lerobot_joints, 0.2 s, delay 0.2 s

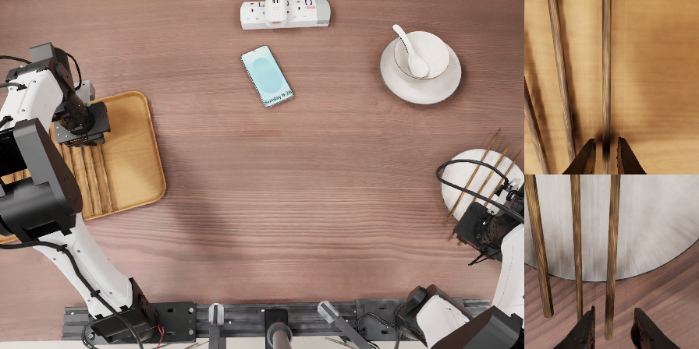R joints -39 67 35 -49 -1 -3, 155 -371 57, 14 -10 -99, -61 -79 -1, 20. L joints 17 122 86 -56 1 3, 371 373 18, -3 -2 -100, 27 -96 1, 15. Camera 16 18 889, 30 1 -95, -1 -100 -1
{"right_j1.pos": -39.2, "right_j2.pos": 66.7, "right_j3.pos": 35.2, "right_j4.pos": -48.8, "right_j5.pos": -1.3, "right_j6.pos": -3.1, "right_grip.pos": 21, "left_j1.pos": 16.8, "left_j2.pos": 121.6, "left_j3.pos": 86.4, "left_j4.pos": -56.1, "left_j5.pos": 0.7, "left_j6.pos": 3.2, "left_grip.pos": 15}

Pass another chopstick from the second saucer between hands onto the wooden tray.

{"right_j1.pos": -38.6, "right_j2.pos": 68.1, "right_j3.pos": 32.9, "right_j4.pos": -45.8, "right_j5.pos": -1.1, "right_j6.pos": -1.9, "right_grip.pos": 20, "left_j1.pos": 16.9, "left_j2.pos": 121.6, "left_j3.pos": 86.4, "left_j4.pos": -56.1, "left_j5.pos": 0.7, "left_j6.pos": 3.2, "left_grip.pos": 15}
